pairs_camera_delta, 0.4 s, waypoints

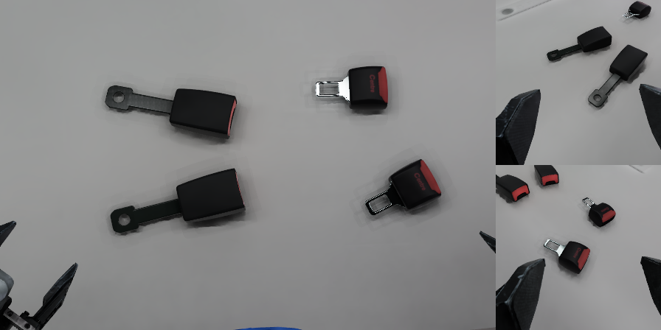R 267 44 814, -63 -47 61, 62 -78 4, 71. L -211 88 811, 51 -66 55, 83 56 -9, 71. Camera 964, 0 -20 -98

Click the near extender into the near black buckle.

R: position x=-23 y=-12 z=+40 rotation rx=-4.4 ry=+10.3 rz=-25.5 grip=-1 | L: position x=+61 y=-22 z=+39 rotation rx=-5.1 ry=-2.9 rz=+16.8 grip=-1
